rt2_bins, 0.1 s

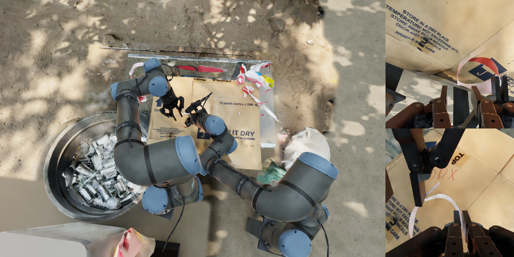R 451 282 101, 33 47 -82, 82 -57 0, 6. L 414 341 137, -36 -45 -82, 79 -61 -1, 32. Camera 53 148 1246, 28 9 -96, 29 -96 0

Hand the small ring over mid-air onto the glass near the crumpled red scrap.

0 128 128 128 128 128 128 255 127 127 125 128 127 128 162
